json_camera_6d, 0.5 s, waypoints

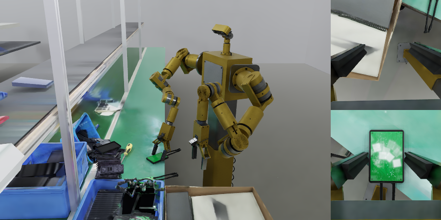R -50 302 1867, -33 94 7, -62 -27 74, 80. L 162 269 1451, -2 93 36, -34 -34 88, 91. Camera 934, 0 -94 -34
{"right": {"position": [-0.050, 0.302, 1.867], "rotation": [-0.715, -0.200, -0.670, -0.617, -0.269, 0.739], "gripper": 0.080}, "left": {"position": [0.162, 0.269, 1.451], "rotation": [-0.941, 0.103, -0.323, -0.338, -0.343, 0.876], "gripper": 0.091}}

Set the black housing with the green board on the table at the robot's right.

{"right": {"position": [-0.091, 0.162, 1.921], "rotation": [-0.716, -0.212, -0.666, -0.612, -0.270, 0.744], "gripper": 0.064}, "left": {"position": [0.162, 0.269, 1.451], "rotation": [-0.941, 0.103, -0.323, -0.338, -0.343, 0.876], "gripper": 0.091}}
